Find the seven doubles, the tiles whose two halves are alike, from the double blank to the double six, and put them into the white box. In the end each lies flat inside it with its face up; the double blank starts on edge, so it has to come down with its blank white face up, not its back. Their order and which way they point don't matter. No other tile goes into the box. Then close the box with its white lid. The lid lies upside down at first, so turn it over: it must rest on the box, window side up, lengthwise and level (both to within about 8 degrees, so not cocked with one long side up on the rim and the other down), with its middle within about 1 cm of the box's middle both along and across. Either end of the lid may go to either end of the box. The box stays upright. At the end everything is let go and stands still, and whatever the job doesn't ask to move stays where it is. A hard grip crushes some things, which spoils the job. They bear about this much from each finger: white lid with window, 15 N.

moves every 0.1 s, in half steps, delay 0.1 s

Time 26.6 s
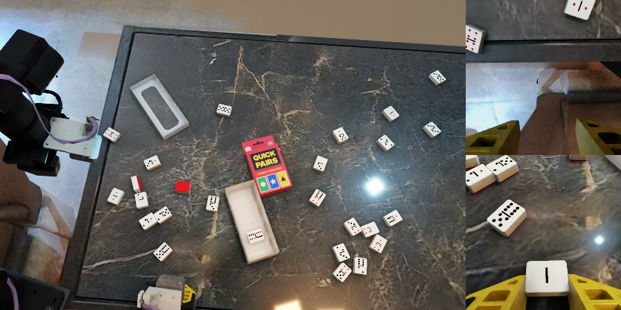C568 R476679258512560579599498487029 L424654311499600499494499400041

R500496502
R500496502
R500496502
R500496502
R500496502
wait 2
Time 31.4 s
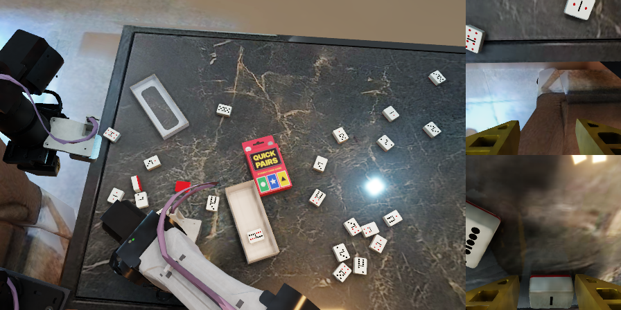C568 R477681259500599485599498485041 L424654311499600499494499400041

hold
R498496500
R498496502
R498496502
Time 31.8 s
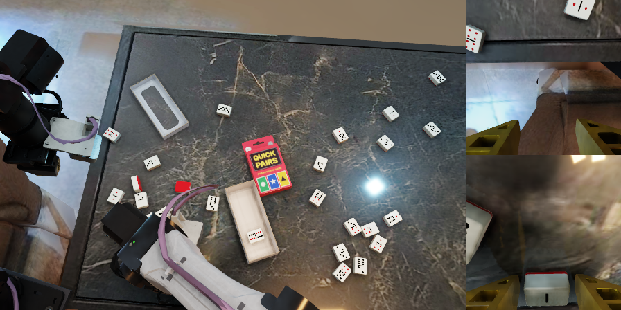C568 R477680259500599485599498484041 L424654311499600499494499400041

R498498502
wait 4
R498500502502500500484
R500500502502500500484
R500500500502500500492
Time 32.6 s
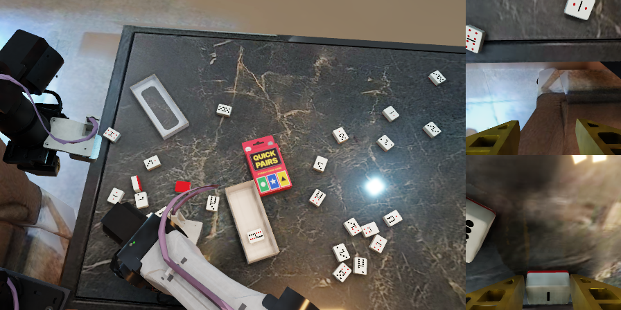C568 R477680259500599486599498484031 L424654311499600499494499400041

hold
hold
hold
R501500504
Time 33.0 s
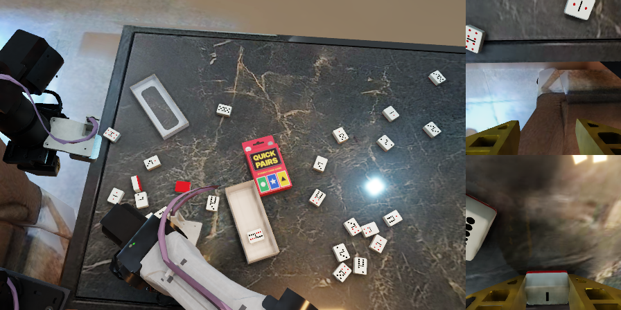C568 R477680259499599486599498484029 L424654311499600499494499400041

R501500504
R501488504
R502476502
R510444500497500497500
R516414498495502495500
R527408521499530496500
R541418538502556498500
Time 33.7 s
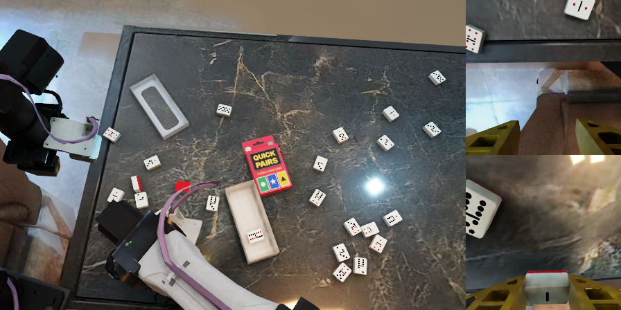C568 R477673259500599486599498483029 L424654311499600499494499400041

R567446561501592496500
R579468579499616496500
R587482585498626498500
R592488584496630499500
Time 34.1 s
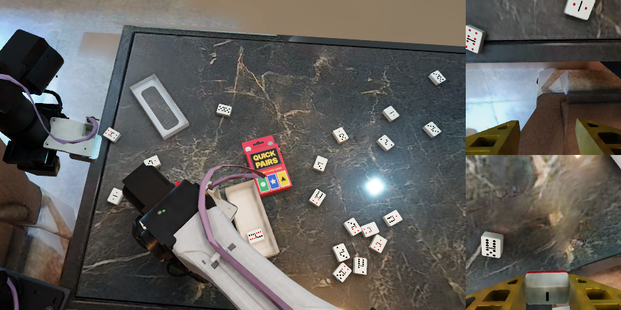C568 R486664269494599490583500444029 L424654311499600499494499400041

R594502584494610501500
R589510589497590503500
R576522575497556503500
R558528559497528503500
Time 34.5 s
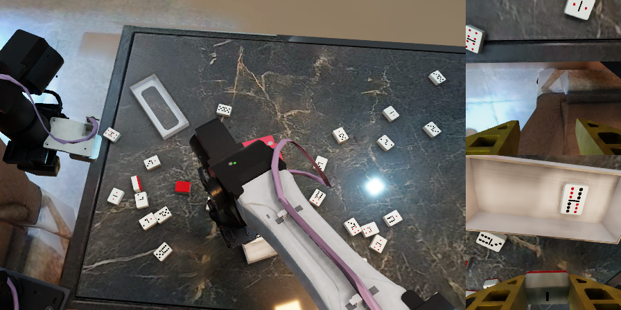C568 R502663284490599495540499408029 L424654311499600499494499400041

R535530537494510501500
R517530523494502501500
R505522513
R499516513
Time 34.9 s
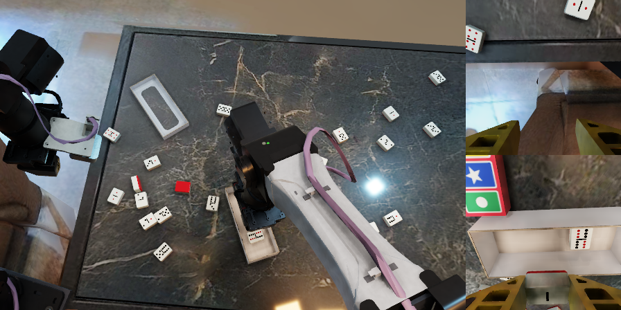C568 R509665289489599496530499405029 L424654311499600499494499400041

R497514507
R497516507494498501500
R497516507494498501500
R497514505494498501500
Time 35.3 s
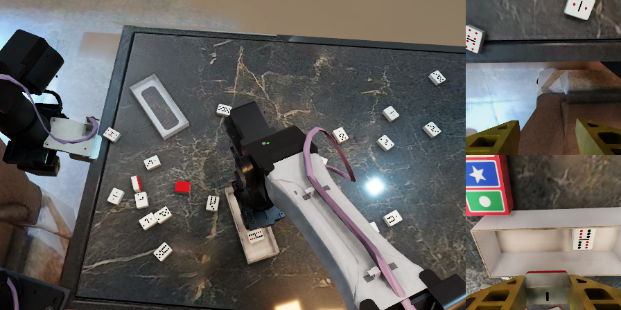C568 R509665289489599496530499405029 L424654311499600499494499400041

R499512504
R499504504
R498498502
hold
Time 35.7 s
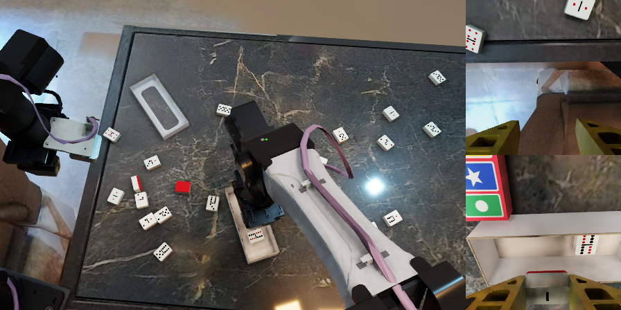C568 R509667290489599494531498405029 L424654311499600499494499400041

hold
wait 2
R499508496502498498500 L507506494497508497500
R499516496 L514514491496514493500
R498530498503498497500 L541534481495532479500
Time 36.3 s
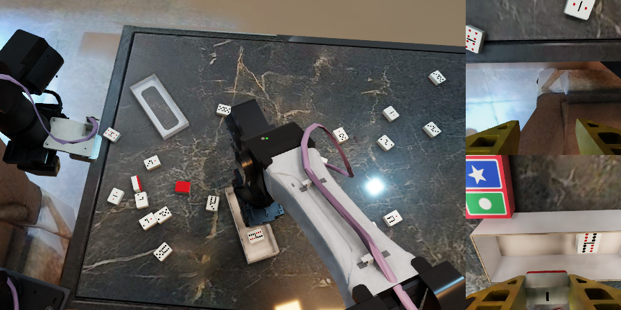C568 R509667290488599494531498405029 L424654311499600499494499400041

R500544500 L567554471495548466500
R501550496 L584564461496552464500
R501550496 L590560464500546463500
R501536496 L577548471502530471500
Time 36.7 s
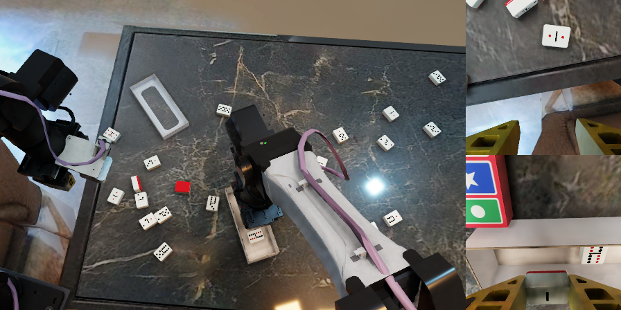C568 R509671290488599494531498405029 L432662306510599493474496403041

R499526494 L560536476502516481500
R498520492502500498500 L542524485499506488500
R498520490 L528518488499502494500
R497530495 L514514491
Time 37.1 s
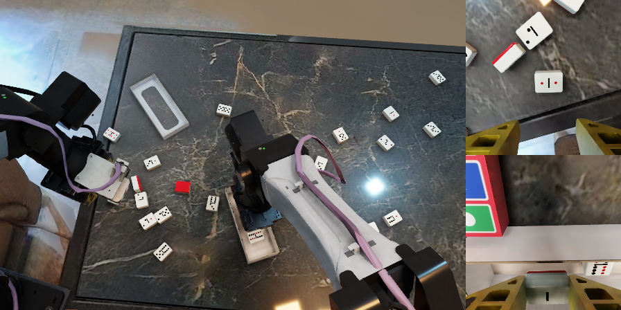C568 R509674290488599495531499405029 L440667302517598493463500407041

R496542499502500498500 L506512489
R499538494 L502512489
R504528489497500497500 L502512489
R506514480 L502510491
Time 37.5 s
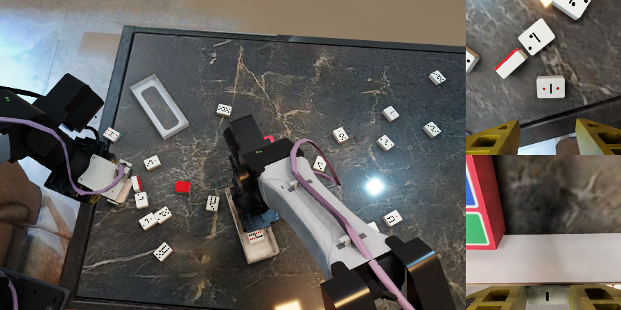C568 R508678290488599495532499405029 L441667302517598494463500407041

R508510472 L502510491
R513510458502502498500 L502508491
R514502452 L503506495
R511494457504500499507 L502504498
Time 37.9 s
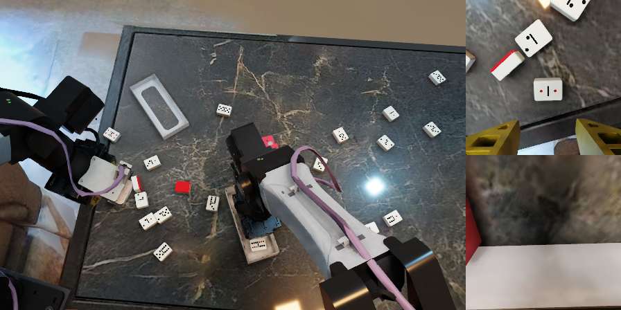C568 R510680287488599493532497405029 L441668301518598493464500407041

R509494465
R504494483
R504494489
R495492505
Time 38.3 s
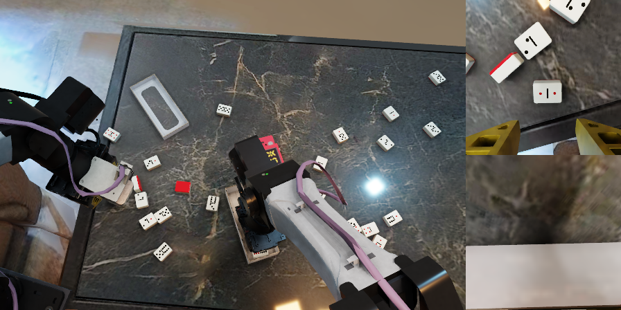C568 R511680282489599493533497405029 L441668301518598492464499407041

R488490521
R480488537503502497500
R474490551
R478498540
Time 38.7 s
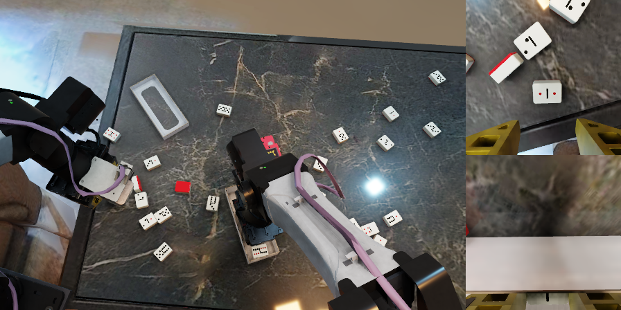C568 R509678287488599495533499405029 L441668301518598492464499407041

R487502525
R497502505
hold
R503502493
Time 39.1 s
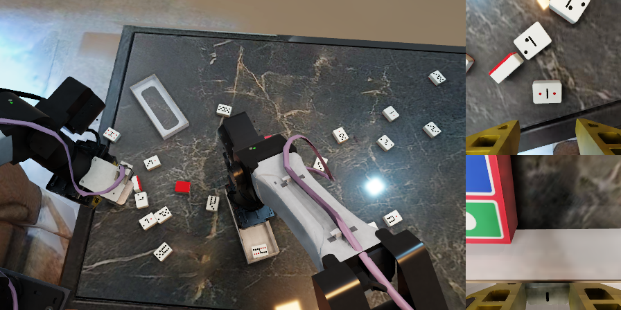C568 R506678292488599495533499405029 L441668301518598492464499407041

R503502493
R501502496
hold
hold
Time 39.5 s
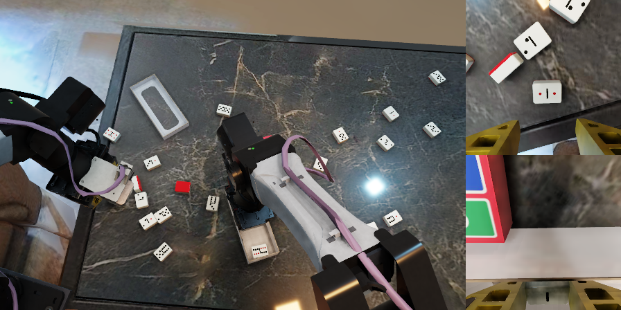C568 R506678291489599494532498405029 L441668301518598492464499407041

hold
hold
hold
hold
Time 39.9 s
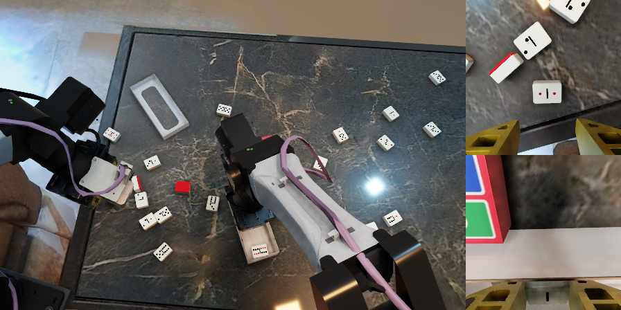C568 R506678291490599494531498405029 L441668301518598492464499407041

hold
R500500500500500502514 L502512500
R500500500500500502506 L506522501502502500500
L507534503
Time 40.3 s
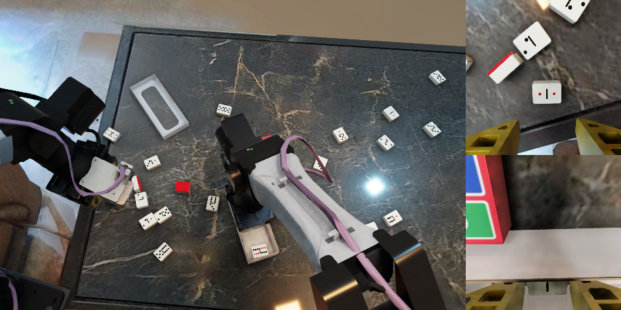C568 R506678291490599494531498405036 L441669301518598491464498407041

L509540504
R503492503 L510536508
R507484505 L510534510505500497500
R509464502 L508526510505500497500
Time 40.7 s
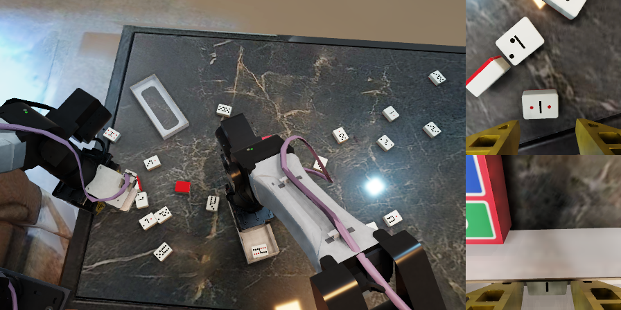C568 R506678291490599494531498405035 L441675299517598490463497407041

R506444499498500500500 L508522508
R512418499 L508516508
R516396500500500500500 L506514509
R549404516504492499500 L505510505
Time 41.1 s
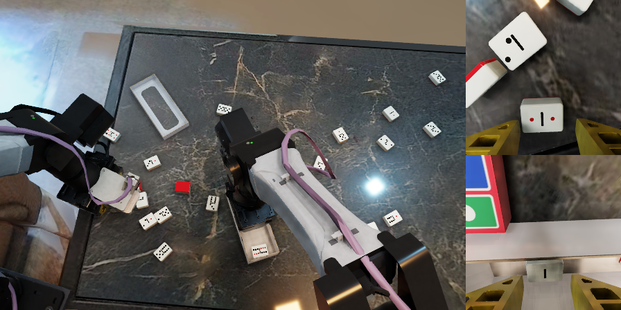C568 R507674291491599492531495405035 L441679300517598491463498407041

R575420533507484496500 L505506503
R616450552508474492500 L503502503
R639470563510466488500 L505500503
R651480571511462485500 L503498503
